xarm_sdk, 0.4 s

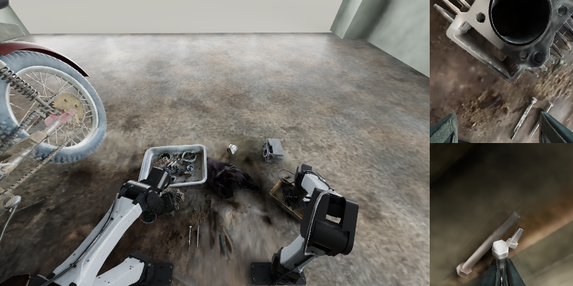R 262 -366 17, 0 1 -100, -99 -16 0, 6. L 191 192 137, 13 -4 -99, 42 -90 9, 61. Camera -46 -13 825, 66 0 -75, 0 -100 0
right.set_servo_cartesian([261.6, -365.8, 17.1, 179.9, 0.4, -81.0])
right.set_gripper_position(48)
left.set_servo_cartesian([191.1, 191.5, 137.3, 174.6, -5.8, 25.5])
left.set_gripper_position(530)

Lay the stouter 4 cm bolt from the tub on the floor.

right.set_servo_cartesian([261.5, -363.9, 13.7, 179.5, 0.9, -81.0])
right.set_gripper_position(0)
left.set_servo_cartesian([204.2, 258.1, 135.1, 175.2, -5.7, 32.1])
left.set_gripper_position(540)
